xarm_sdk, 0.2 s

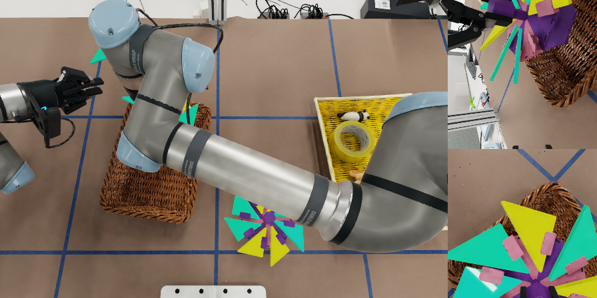R 528 141 158, -1 -1 -100, -75 -66 1, 27. L 614 306 157, 54 -67 -52, -33 40 -86, 30. Camera 189 -19 812, 35 -1 -94, -1 -100 1
right.set_servo_cartesian([527.6, 140.6, 158.0, 179.5, 0.0, -48.5])
right.set_gripper_position(261)
left.set_servo_cartesian([614.5, 305.5, 156.7, -121.2, -0.4, -141.0])
left.set_gripper_position(285)

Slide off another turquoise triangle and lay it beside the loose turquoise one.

right.set_servo_cartesian([527.7, 140.5, 157.9, 179.4, -0.1, -48.6])
right.set_gripper_position(0)
left.set_servo_cartesian([564.6, 247.8, 170.3, -118.8, 0.4, -152.4])
left.set_gripper_position(290)
